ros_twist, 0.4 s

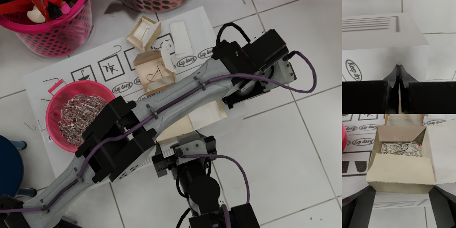R 297 20 25, 71 65 -25, 67 -74 -1, 82. L 437 -58 20, 17 -21 -96, -76 -65 1, 0. Camera 148 -29 966, 20 8 -98, 38 -92 0

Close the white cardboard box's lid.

right_twist: {linear: {x: 0.000, y: 0.000, z: 0.000}, angular: {x: 0.00, y: 0.00, z: 0.00}}
right_gripper: {position: 0.077}
left_twist: {linear: {x: -0.002, y: 0.000, z: -0.001}, angular: {x: 0.00, y: 0.00, z: 0.00}}
left_gripper: {position: 0.000}
